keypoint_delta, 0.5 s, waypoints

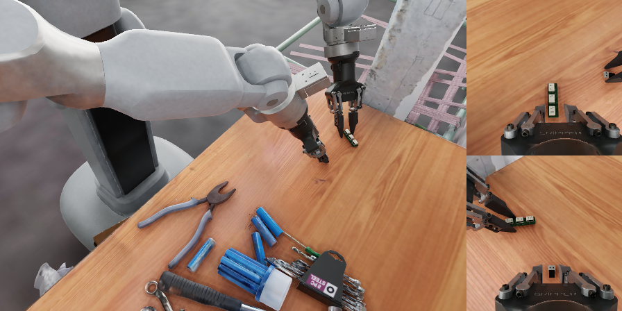R 211 529 427, 57 82 9, 14 0 -99, 23. L 282 534 505, 16 82 -55, -96 -1 -28, 28. Camera 545, 0 78 63, 100 0 0

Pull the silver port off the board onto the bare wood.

R475431495498500503499500495 L494430525496500499505500501
